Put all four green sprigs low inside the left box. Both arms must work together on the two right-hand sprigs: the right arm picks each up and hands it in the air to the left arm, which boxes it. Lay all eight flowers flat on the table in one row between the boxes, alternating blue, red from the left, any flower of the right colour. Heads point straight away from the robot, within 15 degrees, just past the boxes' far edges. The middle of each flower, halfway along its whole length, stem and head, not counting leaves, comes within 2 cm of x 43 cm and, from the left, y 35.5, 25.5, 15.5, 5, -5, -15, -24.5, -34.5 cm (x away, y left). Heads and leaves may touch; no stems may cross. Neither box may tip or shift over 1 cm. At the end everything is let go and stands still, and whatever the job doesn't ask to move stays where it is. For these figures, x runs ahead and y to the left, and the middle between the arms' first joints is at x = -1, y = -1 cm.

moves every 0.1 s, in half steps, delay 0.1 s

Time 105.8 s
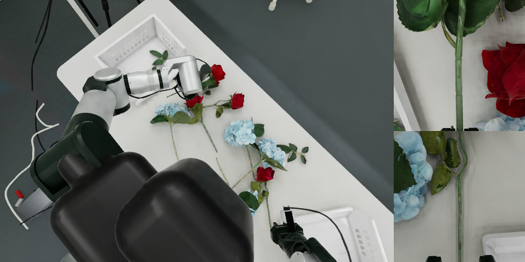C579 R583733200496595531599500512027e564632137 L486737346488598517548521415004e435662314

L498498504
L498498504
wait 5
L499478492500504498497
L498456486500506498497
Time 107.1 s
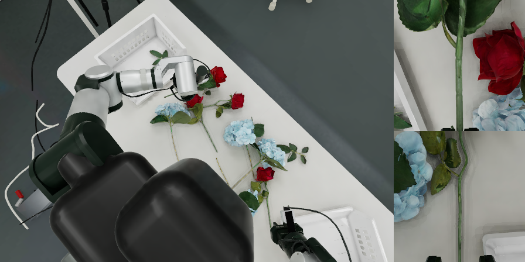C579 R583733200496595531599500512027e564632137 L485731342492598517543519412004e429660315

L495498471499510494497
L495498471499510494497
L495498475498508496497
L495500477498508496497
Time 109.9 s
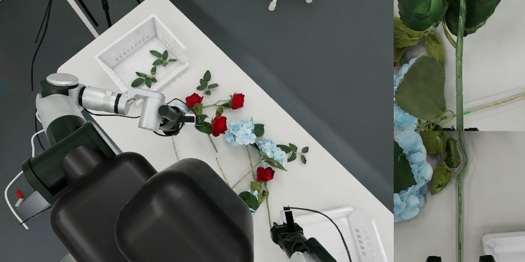C579 R583733200496595531599500512027e564632137 L478730302523597503498503400004e402655306

L494500467497510494497
L492502469496510496497
L495500471498510496497
L493500471498510496497e486502484
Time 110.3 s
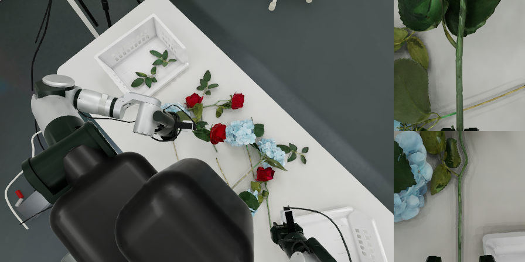C579 R583733200496595531599500512027e564632137 L477730297526596500492502400004e399654305

L494500469496510496497e484502484
L496500467497510494497
L498500468497510494497
L494502465496510496497
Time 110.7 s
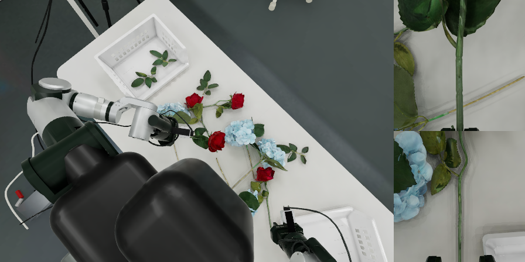C579 R583733200496595531599500512027e564632137 L476730291530595496485501401004e396654302

L494500469498512496497
L495500471496510496497
L495500471497510494497
L494500469499510494497
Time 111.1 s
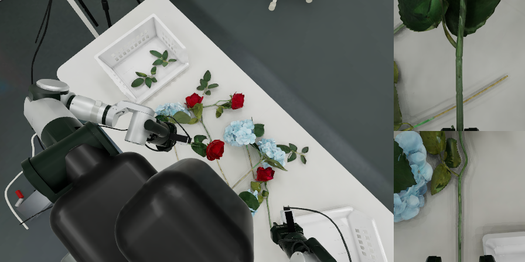C579 R583733200496595531599500512027e564632137 L475730285533594492477500403004e394653301

L492502467498510496497
L494500467496510496497
L496500467497510494497
L494500469497510494497
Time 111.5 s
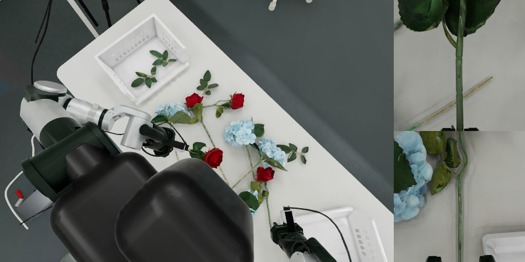C579 R583733200496595531599500512027e564632137 L474730279536593489470500405004e392652299

L493500471496510496497
L493500471498510496497
L496502469498510496497
L494502465496510496497
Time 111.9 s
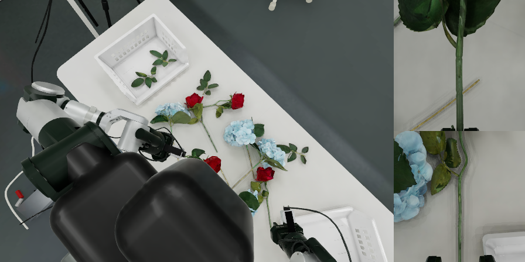C579 R583733200496595531599500512027e564632137 L473730274537592485464500407004e391652298

L496502465497510494497
L496502465497510494497
L496502467497510494497
L496502469496510496497
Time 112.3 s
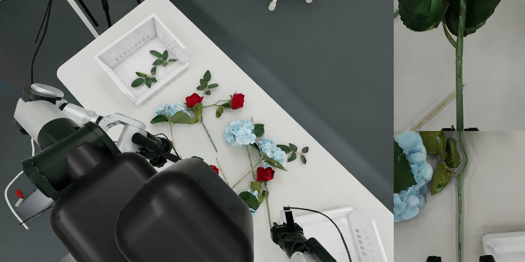C579 R583733200496595531599500512027e564632137 L472730268540590481457500410004e389651297

L495510475496508498497
L496518479496506496497e494510481
L498524480498506496497e495514477
L497524477498504498497
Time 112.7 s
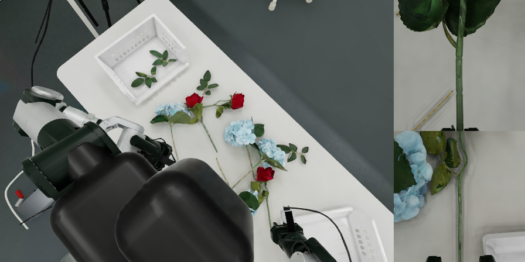C579 R583733200496595531599500512027e564632137 L471733263541588477452500412004e389652295

L499522478498506496497
L499522478496506496497
L498524480496506496497
L500516484
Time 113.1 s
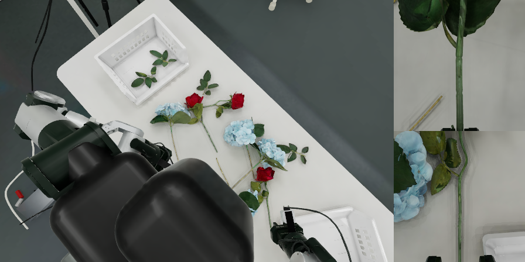C579 R583733200496595531599500512027e564632137 L470738259542587474448500415004e389655292

L501518490
L503524494
L502528498
L504528496
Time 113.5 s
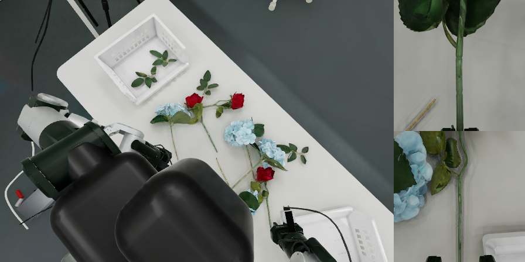C579 R583733200496595531599500512027e564632137 L469743259542587474447500415004e390657291

L504528496
L504528496
L504526496
L503524494
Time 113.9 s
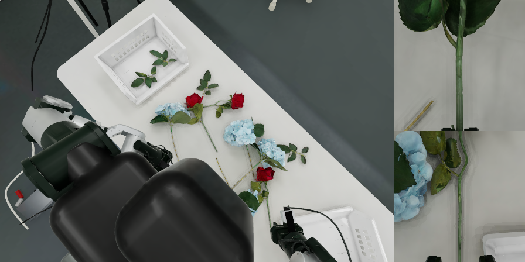C579 R583733200496595531599500512027e564632137 L469748259542587474447500415004e391659290

L503524494
L504522496
L504520496
L504512496
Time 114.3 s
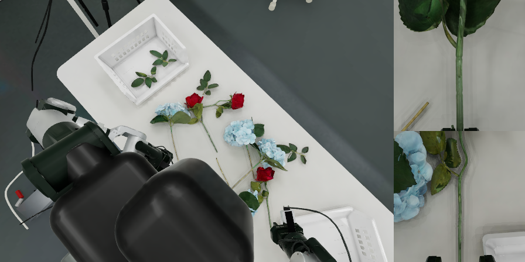C579 R583733200496595531599500512027e564632137 L469754259542587474447500415004e393661289

L502512496
L504512496
L505514495
L505512495
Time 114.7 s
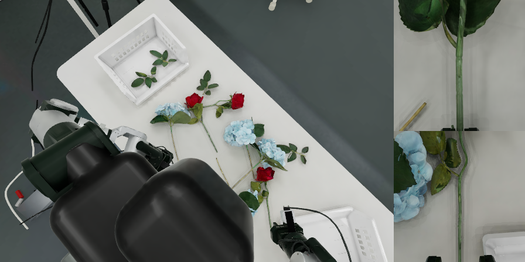C579 R583733200496595531599500512027e564632137 L469756259542587474447500415004e394663289

L504510496
L504510496
L505508495
L503504494
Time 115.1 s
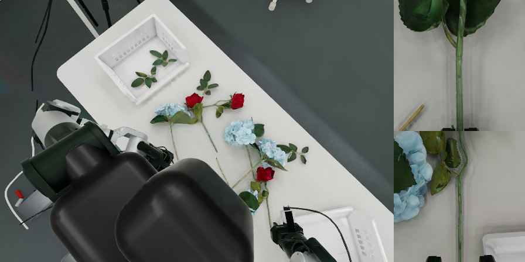C579 R583733200496595531599500512027e564632137 L469758259542587474447500415004e395664289

L504504496
L504506496
L504506496
L503506494
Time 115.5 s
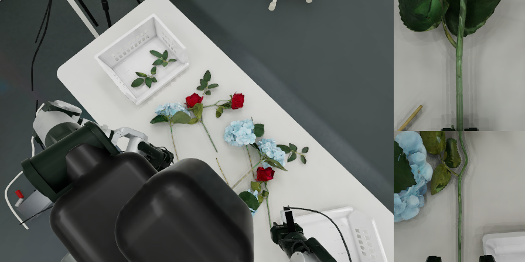C579 R583733200496595531599500512027e564632137 L469760259542587474447500415004e396664289

L505506495
L505504495
L504504496
L502504496
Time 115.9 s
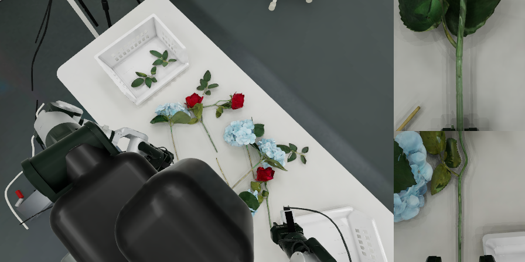C579 R583733200496595531599500512027e564632137 L469761259542587474447500415004e396665288

L502506496
L502506496
L502506496
L502506496
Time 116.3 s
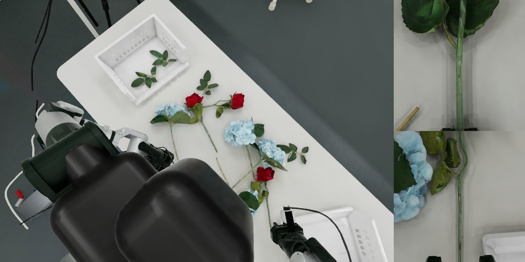C579 R583733200496595531599500512027e564632137 L469762259542587474447500415004e397665288

L502506496
L502504496
L502500496
L502500496500502500521
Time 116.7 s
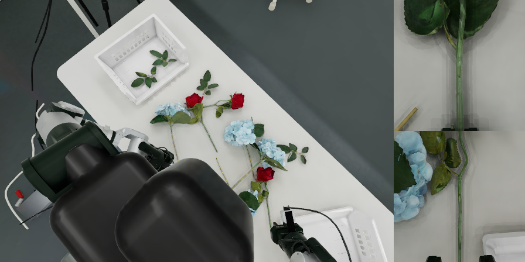C579 R583733200496595531599500512027e564632137 L469763259542587474447500415004e397666288

L502500496500502500521
L504500496500500500515e497504490
L502498496e497502490
hold
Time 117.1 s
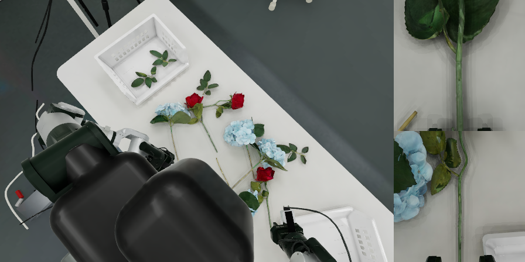C579 R583733200496595531599500512027e564632137 L470763258542587474447500415024e397666288

hold
hold
hold
hold
hold
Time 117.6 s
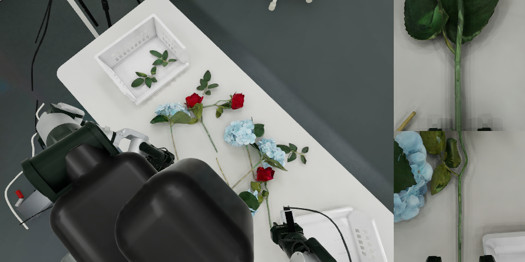C579 R583733200496595531599500512027e564632137 L470763258542587474447500415024e397666287

hold
L491480505
L480460512
L476430515498492500500
L480406514498484502500
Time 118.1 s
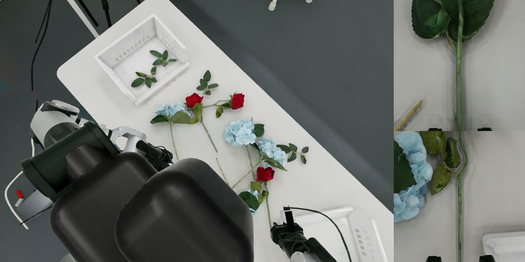C579 R583733200496595531599500512027e564632137 L467755260543587474449499414024e392661288

L499406522500474502540
L514416534500466502540
L518452534500476502533
L515484528502488502513e497504488
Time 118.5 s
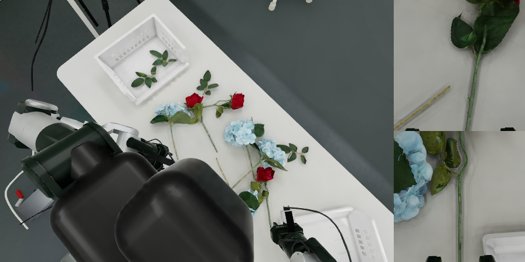C579 R583733200496595531599500512027e564632137 L469738265546587482466498406066e385654286

L515498526502490502500e503510490
L519496524500488500500
L519496524500490500500
L519496526500490498500
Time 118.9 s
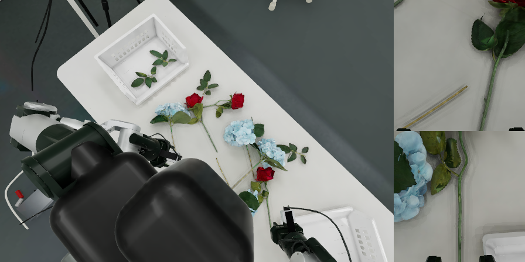C579 R583733200496595531599500512027e564632137 L471738270545588485472498404069e385655285

L519496526498490500500
L514498520500492500500
L516498522500494500500
L516500522500492500500
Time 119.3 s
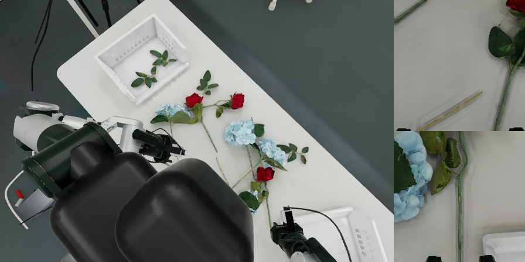C579 R583733200496595531599500512027e564632137 L474737274546588487478497402069e387657286

L519500528502490500500e510514497
L519500526500490500500
L519498526500492500500
L519500528500492500500
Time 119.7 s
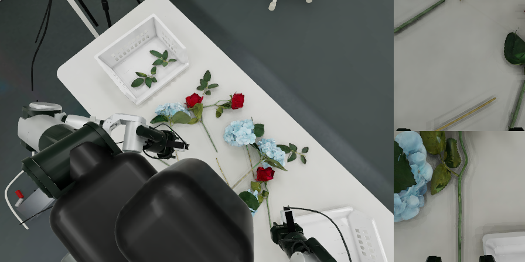C579 R583733200496595531599500512027e564632137 L477737280546588491484498401069e389659286

L519500526500490500500
L516500522500492500500
L516500522500492500500
L517500526500492500500
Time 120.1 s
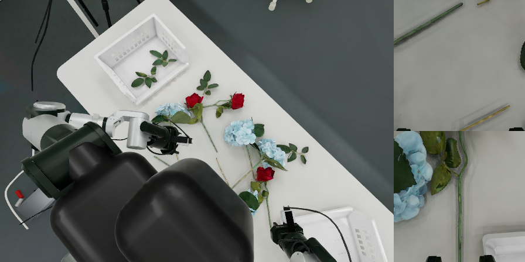C579 R583733200496595531599500512027e564632137 L480737284546588493489498401070e391660287

L519500526500492500500
L519500526500490500500
L519500526500490500500e515516496
L519498526500492500500
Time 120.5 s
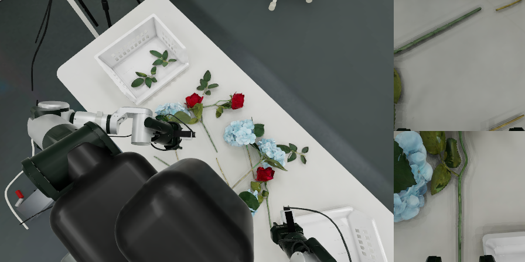C579 R583733200496595531599500512027e564632137 L483738289546589496495498400070e393662288

L519498526500492500500
L518500522500492500500
L516500522500492500500
L517500524500492500500
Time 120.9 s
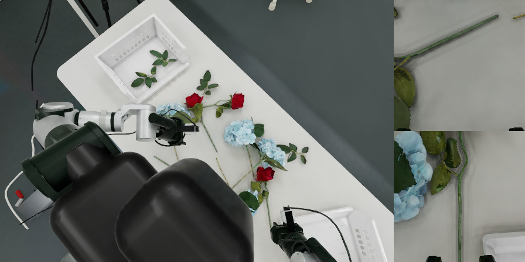C579 R583733200496595531599500512027e564632137 L486737294546589498500498400070e396665289

L519498526500490500500
L519498526498490500500
L517500526500492500500
L517500528500492500500
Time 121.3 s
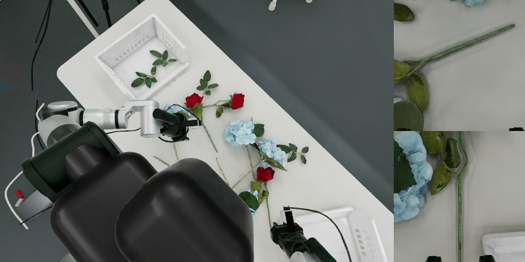C579 R583733200496595531599500512027e564632137 L489737299545589501506498400070e399666290

L517500526500490500500
L515498524500492500500e515512496
L516498522500492500500
L515500526500492498500
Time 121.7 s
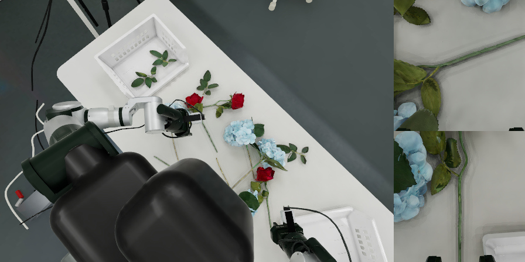C579 R583733200496595531599500512027e564632137 L491737304545589503512498401070e402668290

L517500528500492498500
L517498528500490500500
L517498526500490500500
L517500528500492500500
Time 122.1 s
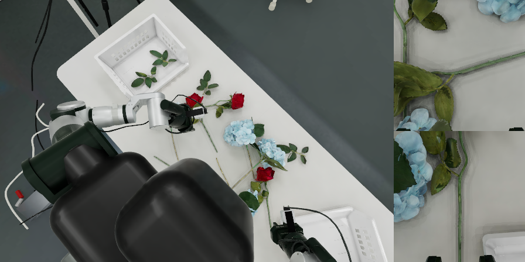C579 R583733200496595531599500512027e564632137 L494737309544589506518498402070e405670291

L515500528500492500500
L516498522500492500500
L514498522500492500500
L515498526500492500500
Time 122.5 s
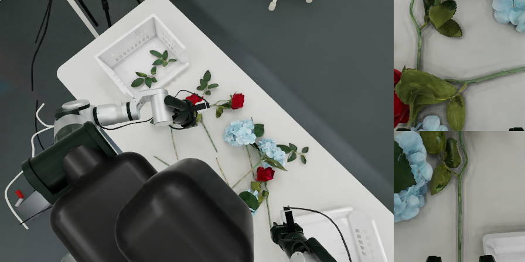C579 R583733200496595531599500512027e564632137 L496738314544590509523498403070e408671292

L515500530500490500500
L515500528498490500500
L515498528500490500500
L517498528500492500500
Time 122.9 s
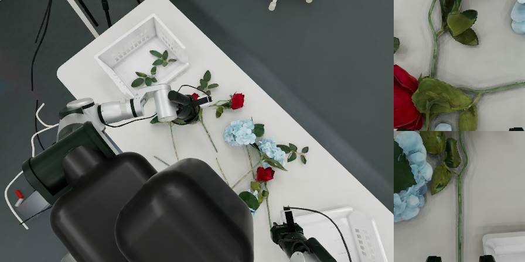C579 R583733200496595531599500512027e564632137 L498738320542590511530498405070e412672294

L515498526500492500500
L513498524500492500500
L511500523500492500500
L511500527500492500500
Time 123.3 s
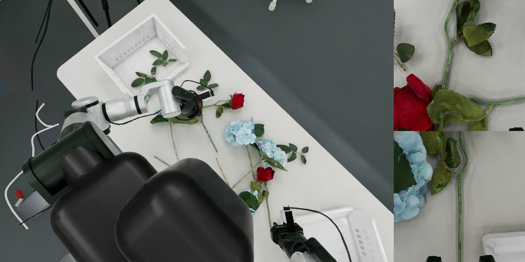C579 R583733200496595531599500512027e564632137 L501738325541590513535498406070e415673295

L511498529500490500500
L513498530500490500500
L513498528500492500500
L511498529500492500500
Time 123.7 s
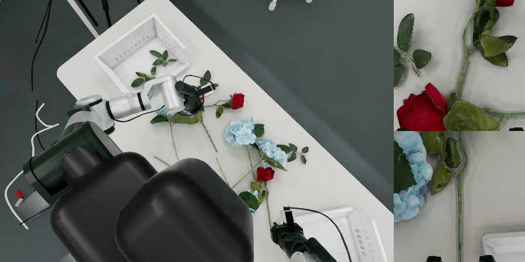C579 R583733200496595531599500512027e564632137 L503738331540590516541498409070e419673297

L511498529500490500500
L509500523500492500500e520506498
L509500523500492500500
L505502527498490500500
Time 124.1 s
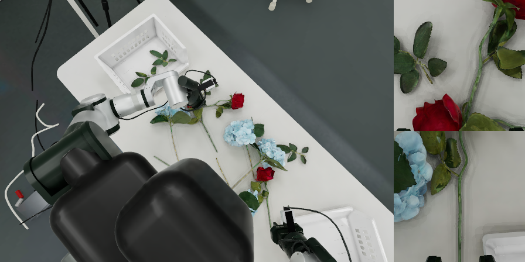C579 R583733200496595531599500512027e564632137 L504738336538591518546499411070e422673298

L504502531500490500500
L505502529500490500500
L507502529500490498500
L506502531500490498500
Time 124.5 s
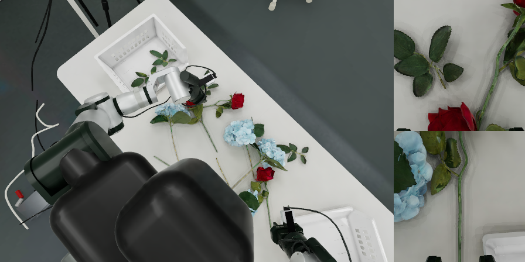C579 R583733200496595531599500512027e564632137 L504738342536591521552499415070e426673299

L506502531500490500500
L508500521500494500500
L507510513500492500500
L503520508500490500500
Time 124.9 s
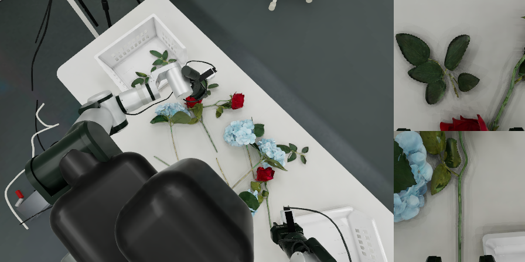C579 R583733200496595531599500512027e564632137 L504739347535591523557499418070e428673300

L503522506500492500500
L503520506500492500500
L505518505500492500500
L506518503500494500500
